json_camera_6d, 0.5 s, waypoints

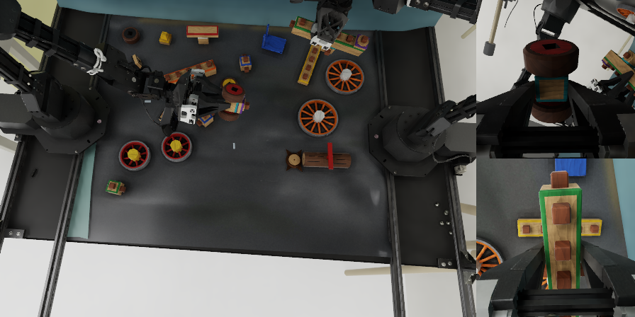R 202 -329 777, -19 9 98, 29 -95 14, 31. L -29 -136 700, 98 16 11, 5 -75 66, 31. Camera 811, 1 -27 -96
{"right": {"position": [0.202, -0.329, 0.777], "rotation": [-0.938, -0.313, -0.152, 0.293, -0.946, 0.139], "gripper": 0.031}, "left": {"position": [-0.029, -0.136, 0.700], "rotation": [-0.191, 0.646, 0.739, 0.047, -0.746, 0.664], "gripper": 0.031}}

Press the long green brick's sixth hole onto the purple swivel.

{"right": {"position": [0.112, -0.305, 0.790], "rotation": [-0.791, 0.185, -0.583, -0.025, -0.962, -0.271], "gripper": 0.000}, "left": {"position": [-0.061, -0.150, 0.679], "rotation": [-0.027, 0.714, 0.699, 0.127, -0.691, 0.711], "gripper": 0.000}}
